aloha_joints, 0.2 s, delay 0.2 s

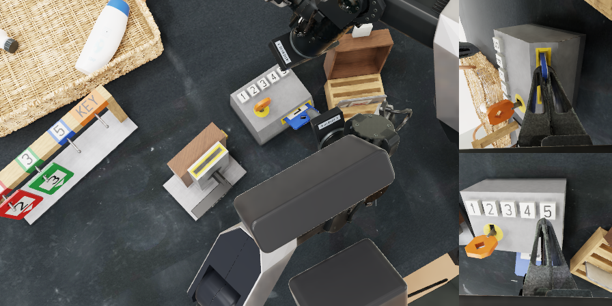R joints 25 112 -129 71 -2 22, 420 -165 106, 14 21 -97, 0 -98 -21, 0. L joints -71 139 -109 -11 66 70, 324 -164 68, 82 -10 -57, -58 -5 -82, 4. Camera 199 76 817, 18 -10 -98, -49 -87 0
[-1.242, 2.420, -1.910, -0.201, 1.151, 1.229, 0.04, 0.433, 1.961, -2.246, 1.231, -0.043, 0.377, 0.00]

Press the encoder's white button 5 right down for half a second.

[-1.236, 2.420, -1.897, -0.220, 1.145, 1.232, 0.00, 0.423, 1.951, -2.170, 1.189, -0.038, 0.373, 0.00]
